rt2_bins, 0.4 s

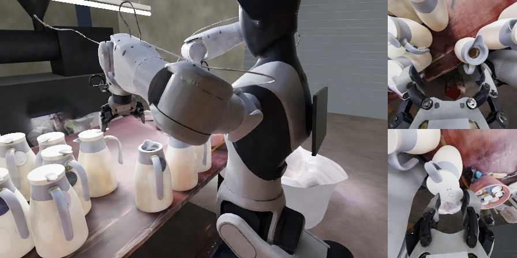R 339 -59 294, 0 0 -100, 85 -52 0, 46. L 332 350 327, 36 -21 -91, -49 -87 0, 126. Camera -258 822 596, 52 -77 -36, -83 -56 0

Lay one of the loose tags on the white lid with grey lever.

0 99 209 127 128 128 145 170 128 128 128 128 128 128 1
